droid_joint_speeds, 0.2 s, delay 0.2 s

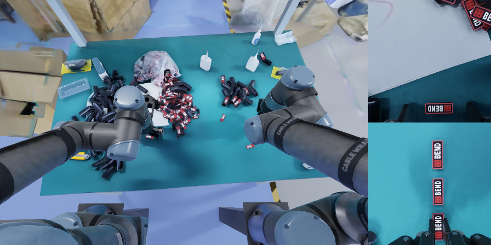R joints -74 -96 -137 -37 90 106, 401 -321 18, 0 1 -100, -100 0 0, 13. L joints -94 -93 -141 -36 90 8, 338 144 12, -1 0 -100, -21 -98 0, 70. Camera 82 -2 761, 39 0 -92, -1 -100 0

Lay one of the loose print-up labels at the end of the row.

[0.00, 0.00, 0.00, 0.00, 0.00, 0.00, 0.68, 0.00, 0.00, 0.00, 0.00, 0.00, 0.00, 0.51]
